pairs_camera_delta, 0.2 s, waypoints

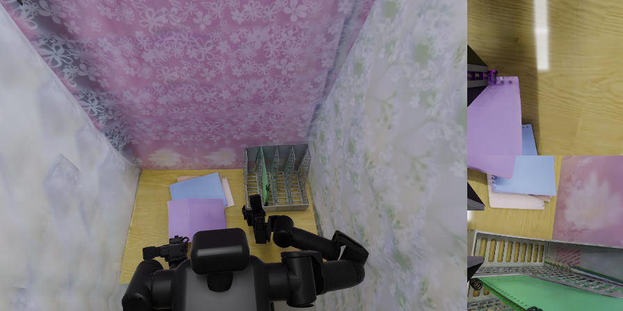R 84 247 1215, -12 -25 96, 99 -15 8, 50. L -252 411 1175, -10 22 97, -13 -97 20, 9. Camera 1349, 0 -54 -84

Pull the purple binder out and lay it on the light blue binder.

R: grip=-1 | L: position x=+2 y=-32 z=+19 rotation rx=+2.0 ry=-1.2 rz=-1.0 grip=-9
